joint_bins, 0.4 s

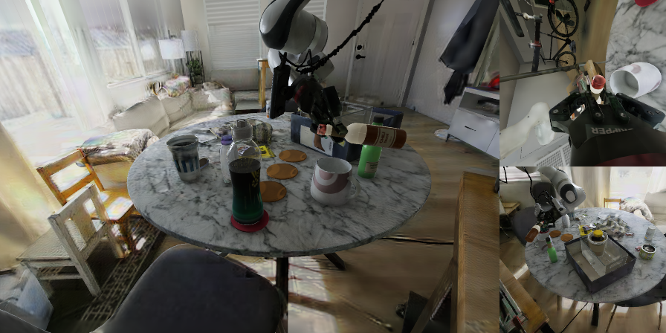R joints -1 33 -2 -100 25 74 116, 417 97 173, -77 45 -45, 33 -33 -88, 25. Camera 259 574 352, 59 -65 -47, -76 -65 -5

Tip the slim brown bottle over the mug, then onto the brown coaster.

130 137 125 129 124 120 145 1
